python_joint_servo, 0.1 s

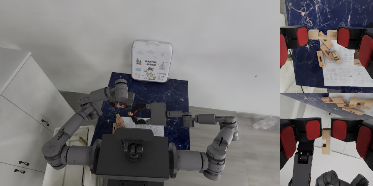R joints -39 52 161 92 19 23 6, 401 56 117, 8 95 -29, -95 -2 -30, 2. L joints -161 -108 153 -79 -52 122 -75, 446 139 168, 18 10 -98, -15 -98 -13, 43. Camera -156 -29 1333, 54 2 -84, 4 -100 1
right.servo_j([-0.684, 0.907, 2.815, 1.600, 0.329, 0.396, 0.111])
right.gripper.move(0.002)
left.servo_j([-2.816, -1.891, 2.673, -1.386, -0.900, 2.124, -1.303])
left.gripper.move(0.043)

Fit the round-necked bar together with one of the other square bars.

right.servo_j([-0.848, 0.926, 2.868, 1.560, 0.450, 0.525, 0.010])
right.gripper.move(0.000)
left.servo_j([-2.730, -1.958, 2.717, -1.570, -0.797, 2.184, -1.509])
left.gripper.move(0.033)
